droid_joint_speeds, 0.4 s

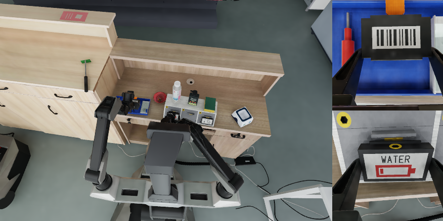R joints 47 156 -74 -58 -52 20, 439 -37 46, 91 -14 -38, -16 -99 -1, 76. L joints -9 142 -75 -26 6 -4, 520 250 47, 66 -4 -75, -5 -100 0, 76. Camera -152 -27 1104, 51 3 -86, 6 -100 -1

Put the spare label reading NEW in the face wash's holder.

[-0.03, -0.12, -0.13, 0.55, 0.13, 0.21, 0.67, 0.00, -0.04, 0.00, 0.03, 0.00, 0.00, 0.67]
